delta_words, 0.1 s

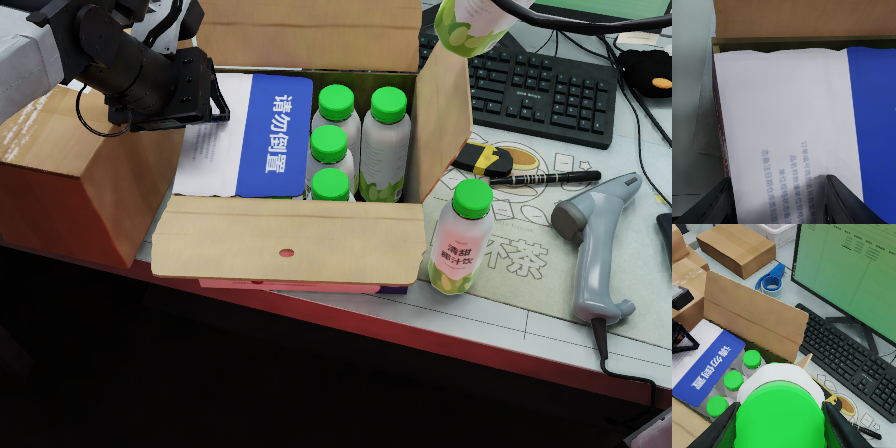R 143 260 409, -39 55 74, 88 -1 47, 38. L -144 561 505, 36 86 37, 93 -33 -14, 44. Camera 751, 0 84 54, 100 0 0

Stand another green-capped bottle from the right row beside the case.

R right 30 up 13 near 1 tipaway 3 cw 3 tipleft 1 close 38 L right 2 down 28 near 10 tipnear 4 cw 1 tipleft 2 close 3
